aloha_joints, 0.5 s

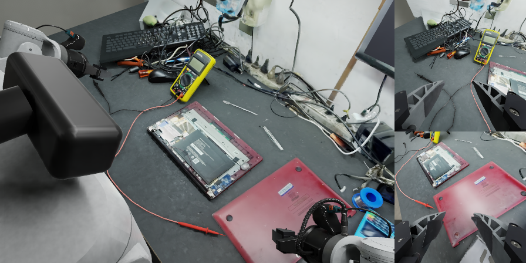R joints -92 -25 82 -124 42 59 39, 329 -170 122, 19 53 -83, 79 -58 -19, 58. L joints 149 -60 -161 -131 -76 59 6, 246 514 192, 66 19 -72, 34 -94 7, 58. Camera 52 -185 713, 40 49 -77, 77 -64 0
[2.604, -1.044, -2.804, -2.284, -1.333, 1.036, 0.106, 0.73, -1.598, -0.430, 1.426, -2.166, 0.740, 1.035, 0.683, 0.74]

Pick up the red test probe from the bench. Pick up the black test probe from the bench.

[2.448, -0.947, -2.547, -2.205, -1.719, 0.815, 0.918, 0.58, -0.788, -0.450, 0.467, -2.246, 0.618, 1.037, 0.668, 0.59]
